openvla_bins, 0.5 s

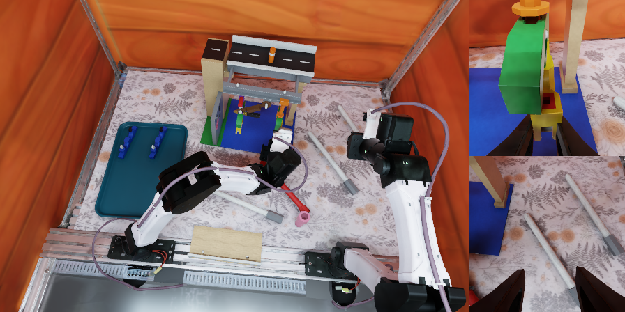R 349 -43 806, 4 -28 96, 100 8 -2, 41. L 150 -63 969, 17 -72 68, 98 17 -6, 19. Camera 940, 2 -47 -88

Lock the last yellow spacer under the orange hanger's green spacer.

128 128 128 128 128 128 118 130 129 128 127 126 124 0
